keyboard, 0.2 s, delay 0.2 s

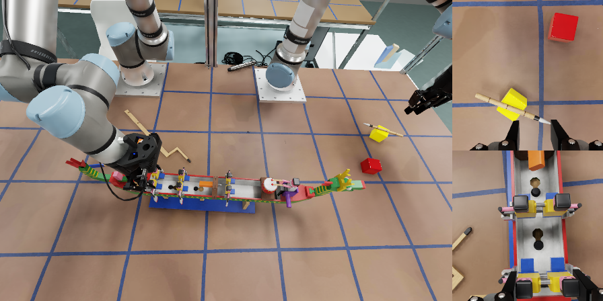R -183 548 213, 25 97 -1, -5 0 -100, 57. L 721 486 474, 0 100 0, -100 0 -3, 33. Camera 706, 6 86 50, 100 -6 0

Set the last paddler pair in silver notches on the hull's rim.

R> f2 x41
